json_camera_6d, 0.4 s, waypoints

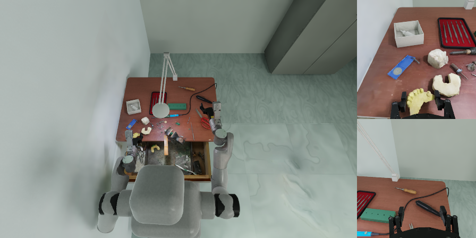R 188 -92 1061, -14 -76 64, 99 -13 6, 70. L -295 116 1160, -6 -56 83, 100 -7 3, 55. Camera 1140, -1 -43 -90
{"right": {"position": [0.188, -0.092, 1.061], "rotation": [-0.038, -0.638, -0.769, 0.989, -0.133, 0.061], "gripper": 0.070}, "left": {"position": [-0.295, 0.116, 1.160], "rotation": [-0.046, -0.827, -0.560, 0.997, -0.072, 0.025], "gripper": 0.055}}

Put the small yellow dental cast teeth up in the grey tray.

{"right": {"position": [0.188, -0.092, 1.061], "rotation": [-0.038, -0.638, -0.769, 0.989, -0.133, 0.061], "gripper": 0.070}, "left": {"position": [-0.247, 0.180, 1.158], "rotation": [-0.048, -0.823, -0.566, 0.997, -0.077, 0.027], "gripper": 0.015}}
